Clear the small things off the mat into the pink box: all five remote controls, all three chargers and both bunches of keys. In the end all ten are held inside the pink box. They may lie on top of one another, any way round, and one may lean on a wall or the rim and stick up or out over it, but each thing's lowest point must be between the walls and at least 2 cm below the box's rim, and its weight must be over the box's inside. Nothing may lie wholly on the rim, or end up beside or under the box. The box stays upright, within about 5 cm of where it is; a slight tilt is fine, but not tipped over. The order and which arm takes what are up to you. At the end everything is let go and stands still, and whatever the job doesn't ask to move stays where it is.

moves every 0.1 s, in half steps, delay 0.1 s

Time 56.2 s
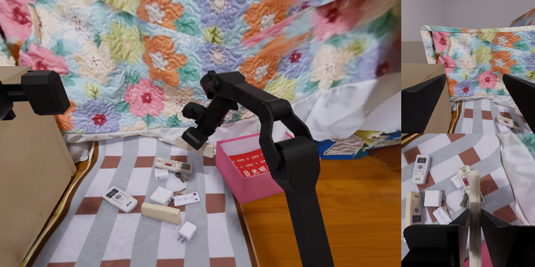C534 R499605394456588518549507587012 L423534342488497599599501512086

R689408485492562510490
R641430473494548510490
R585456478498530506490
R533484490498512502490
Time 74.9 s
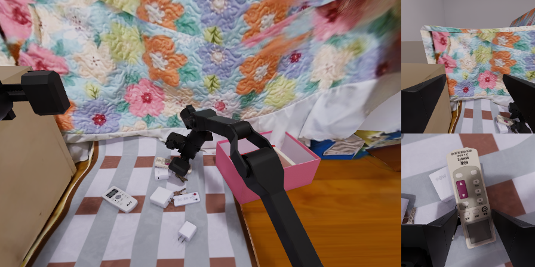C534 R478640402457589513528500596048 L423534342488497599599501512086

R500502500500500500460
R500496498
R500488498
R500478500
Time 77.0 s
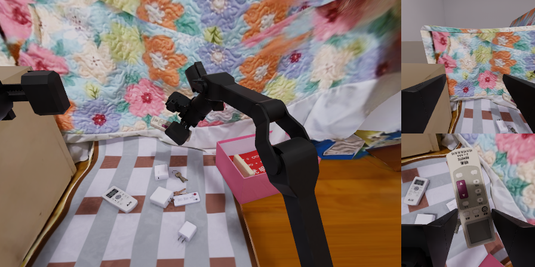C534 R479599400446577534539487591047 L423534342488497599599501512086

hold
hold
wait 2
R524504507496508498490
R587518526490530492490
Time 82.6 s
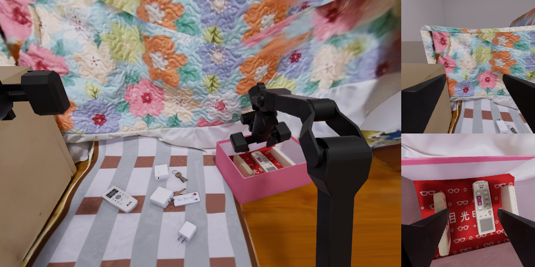C534 R544615400506592538596484524075 L423534342488497599599501512086

R401424475504480502500
R461468486502492502500
R494494498
hold
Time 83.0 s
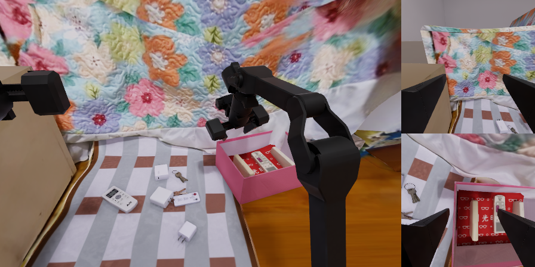C534 R527603397499592540593485535075 L423534342488497599599501512086

hold
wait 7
R480506501500496500500
R422522506502484504500
R342544503502468508500
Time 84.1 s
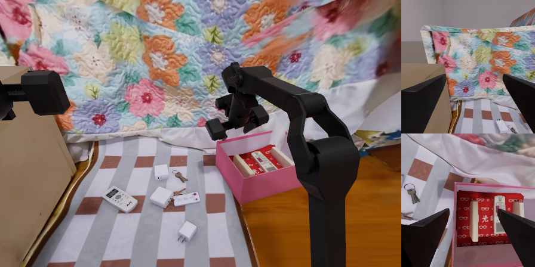C534 R526603398499591540593485535075 L423534342488497599599501512086

R275566483499456512500
R234582452499448512500
R220590413499442514500
R231592381497444514500
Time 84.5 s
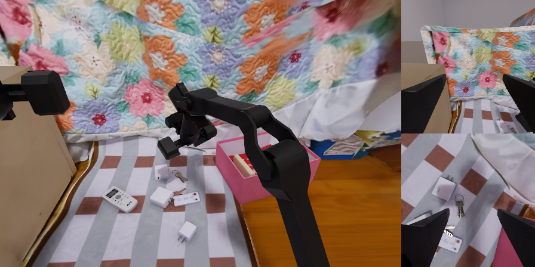C534 R479618392479591537577492563075 L423534342488497599599501512086

R270584365495450512500
R328570376496460508500
R398542417498476506500
R462516466500490502500
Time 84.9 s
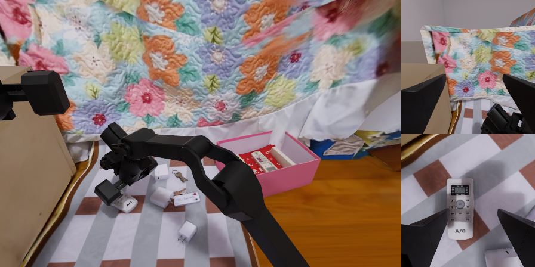C534 R439633370464589526555498584075 L423534342488497599599501512086

R494502496
R502498504
hold
hold
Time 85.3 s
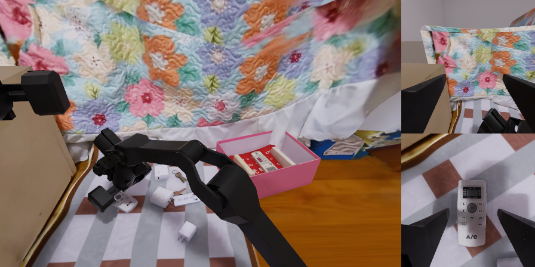C534 R435636366462589524552499585075 L423534342488497599599501512086

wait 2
R500512500500502500505
R498522500498502500505
R498520498
R500516500
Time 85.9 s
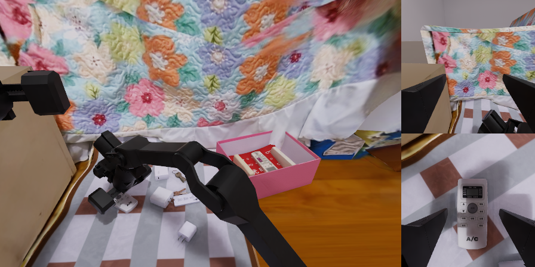C534 R435638366462589524552499585080 L423534342488497599599501512086

R500516500
R500520500
R500520500
R500514500
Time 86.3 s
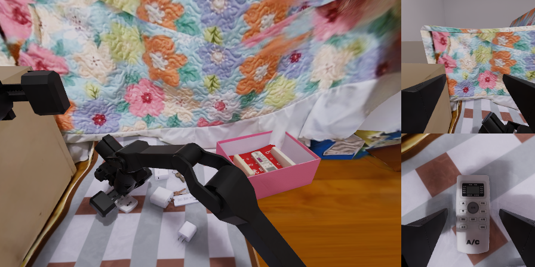C534 R435640366462589524552499585080 L423534342488497599599501512086

R500508500500500500460
R500508500500500500460
R500506500500500500460
R500504500500500500460
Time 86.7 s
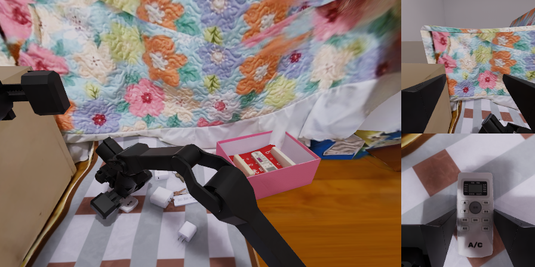C534 R435642366462589524552499585049 L423534342488497599599501512086

R500498498500500500460
R502492500500500500460
R502482498
R500472500
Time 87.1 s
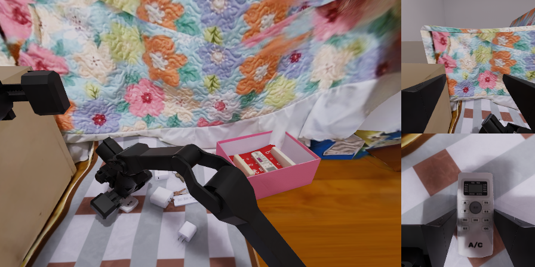C534 R435642366462589524552499585049 L423534342488497599599501512086

R498466500
R500468500
R500480500
R500492500
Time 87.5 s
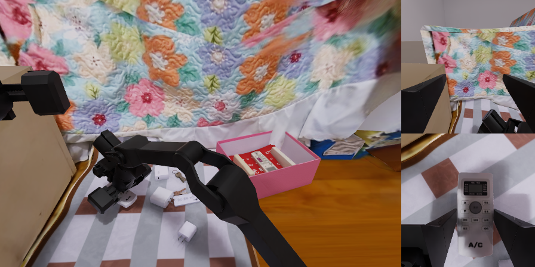C534 R435636366462589524552499585049 L423534342488497599599501512086

hold
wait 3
R514496511498504500490
R550478540498512502490
R601454577498522502490
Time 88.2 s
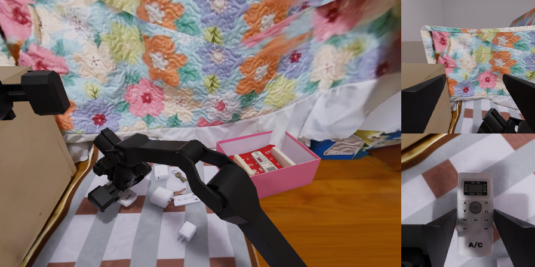C534 R437635367462589524553500585049 L423534342488497599599501512086

R652436599496532504490
R692424601496540506490
R718422586496542506490
R733426565496544506490
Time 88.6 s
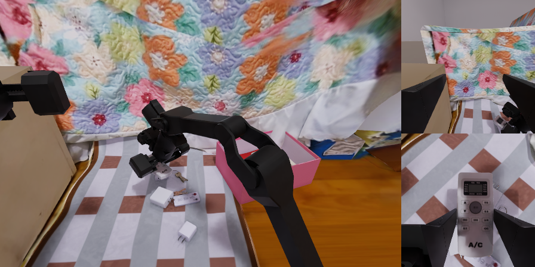C534 R468622386466589531572504569049 L423534342488497599599501512086

R729432537496544508490
R708444510496542508490
R673456492498536506490
R627468484500526504490
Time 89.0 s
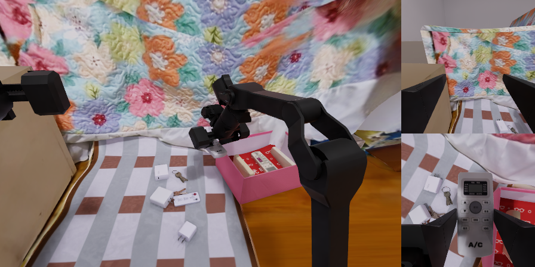C534 R512608392472588538589509544049 L423534342488497599599501512086

R575484485500516504490
R528494493
R504498496
hold
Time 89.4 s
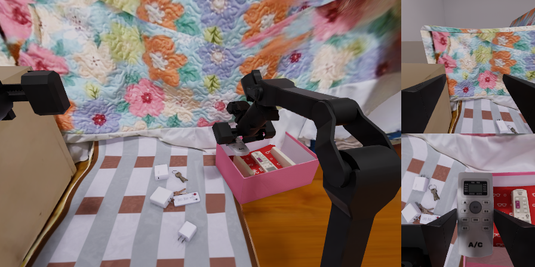C534 R526605390474588541593511535049 L423534342488497599599501512086

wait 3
R518514509500500498490
R567550529502500492490
R624588544507502488490
R656610539507502484490
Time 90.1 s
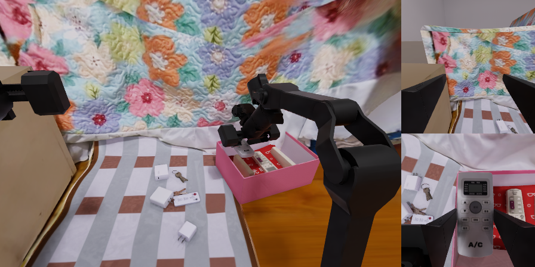C534 R534610393476588542593508535049 L423534342488497599599501512086

R649604521507500484490
R604570507504500490490
R542530500
R506506500
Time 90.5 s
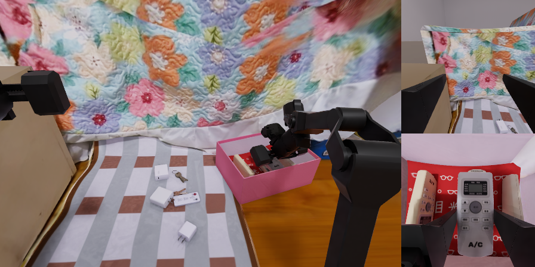C534 R558627396483588545593499536049 L423534342488497599599501512086

hold
hold
hold
hold
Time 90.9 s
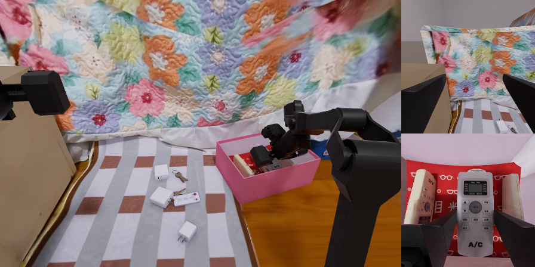C534 R559628396483587546593499536049 L423534342488497599599501512086

R502510500
R502518500
R500520500
R498516500
R500514500
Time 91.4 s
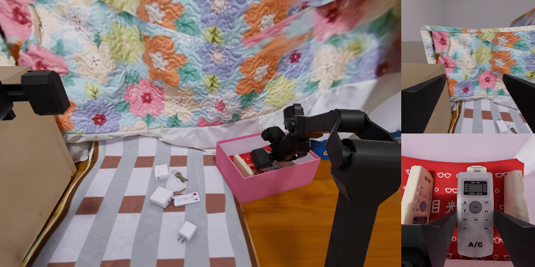C534 R559630396483587546593499536049 L423534342488497599599501512086

R500510498498500500521
R500506500498500500521
R500496500500500500520
R500488500
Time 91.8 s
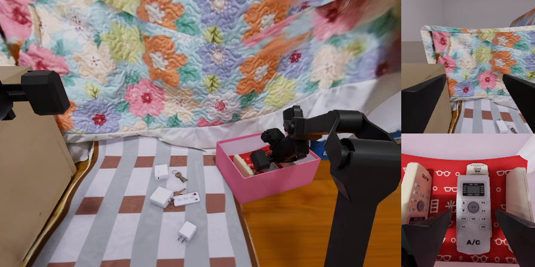C534 R559632396483588545593500536069 L423534342488497599599501512086

R500480498
R500472498
R500472498500500500508
R500470500500500500508
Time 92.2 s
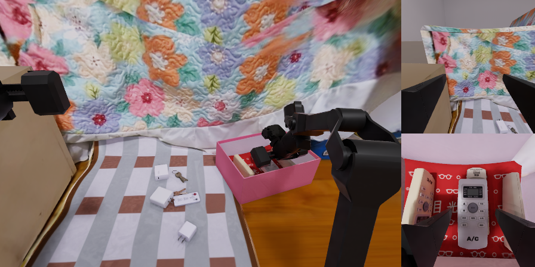C534 R559628396483587545593500536070 L423534342488497599599501512086

R500482500
R500494498
hold
hold
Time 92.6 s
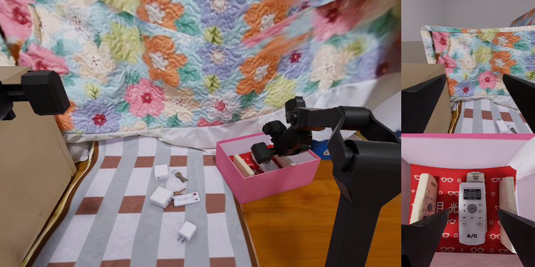C534 R559625396483587545593500536075 L423534342488497599599501512086

hold
R482490503498494498500
R440464507498480496500
R386432505498462492500
R352410491500450490500
R347404475500448490500
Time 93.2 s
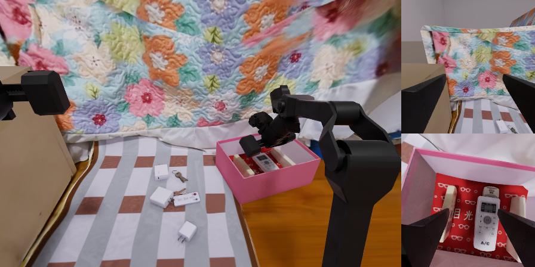C534 R544615397478588541586497551075 L423534342488497599599501512086

R370418464500454492500
R417446470498470494500
R469478485498488498500
R494498496
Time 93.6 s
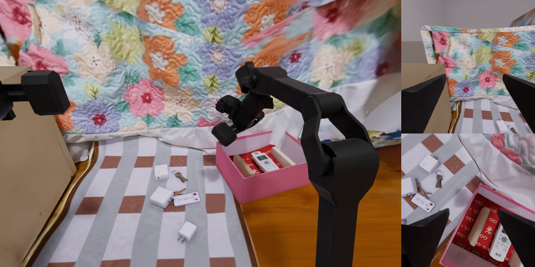C534 R521601393472590534568493573075 L423534342488497599599501512086

hold
hold
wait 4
R484508499498498498500
R440530493490492496500
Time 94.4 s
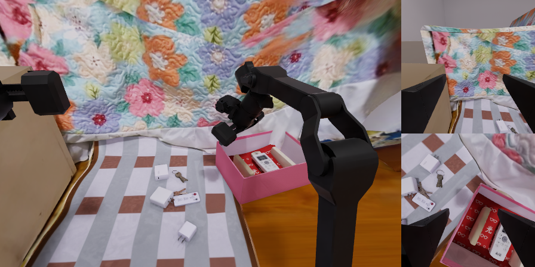C534 R521601393472590534568494573075 L423534342488497599599501512086

R387560477482484491500
R344586457477476485500
R325600434475472479500
R326604412477472477500
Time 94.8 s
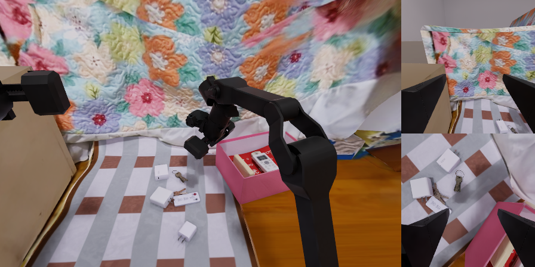C534 R497614387476595519558498582075 L423534342488497599599501512086

R348598401483474477500
R384582409489480479500
R431550441495488486500
R473520477498496494500
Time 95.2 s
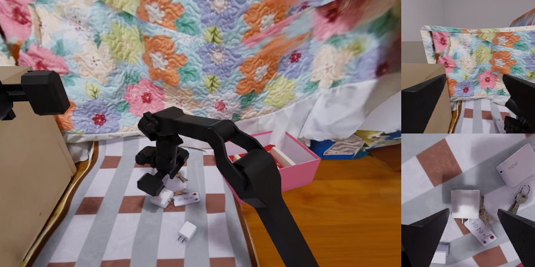C534 R469632368489599505543500590075 L423534342488497599599501512086

R496502500
hold
hold
hold
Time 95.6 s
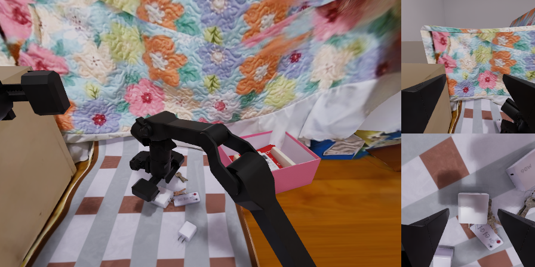C534 R468634367490599505543500590075 L423534342488497599599501512086

hold
R502510500
R504522498
R502516498
R500512500
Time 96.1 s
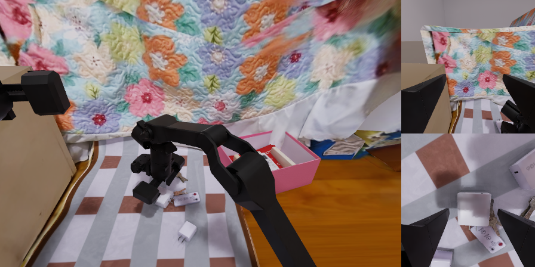C534 R468636367491599504543500590075 L423534342488497599599501512086

R500514500
R500518500
R500518500
R500512500
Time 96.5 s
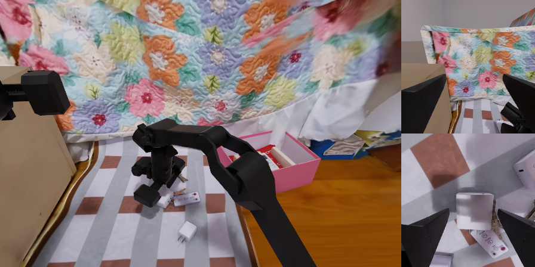C534 R468639367490599505543500590075 L423534342488497599599501512086

R500508500498500500460
R500506500498500500460
R500504500500500500460
R502502500500500498460
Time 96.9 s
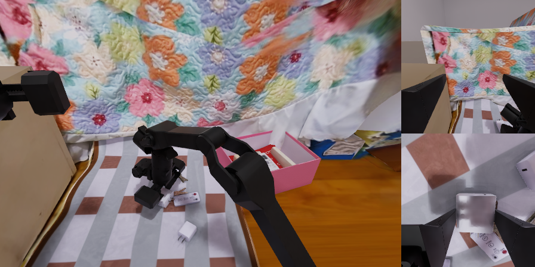C534 R468640367490599504543500590051 L423534342488497599599501512086

R502496500500500498460
R500488500500500500460
R502480500
R500472498
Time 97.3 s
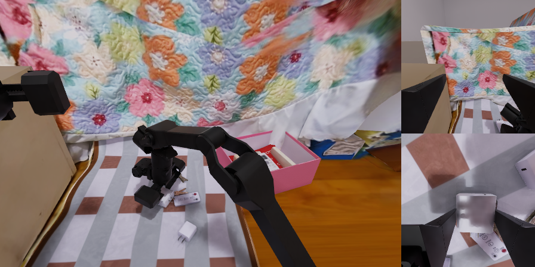C534 R469640367491600504543500590051 L423534342488497599599501512086

R500466500
R498466500
R500480500
R500492500
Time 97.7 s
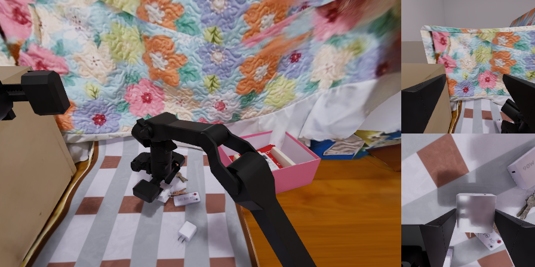C534 R469634367491600504543500590051 L423534342488497599599501512086

hold
hold
R519484515502506502490
R576448552506522504490
R648404587510542508490
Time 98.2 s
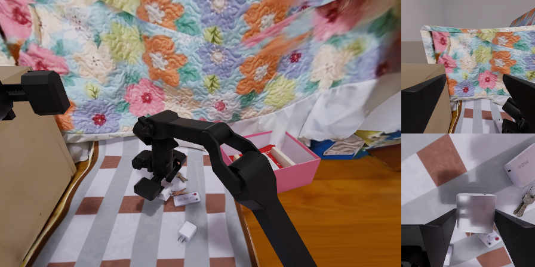C534 R471632369490599505545500589051 L423534342488497599599501512086

R702376593514554511490
R719378570514556509490
R690398537512548507490
R624436512508532504490
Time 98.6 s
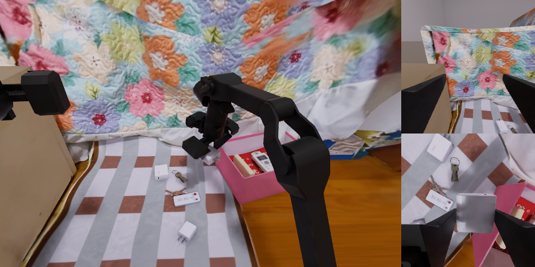C534 R510609385489598518574496568051 L423534342488497599599501512086

R552474500504512502490
R508496498
hold
hold
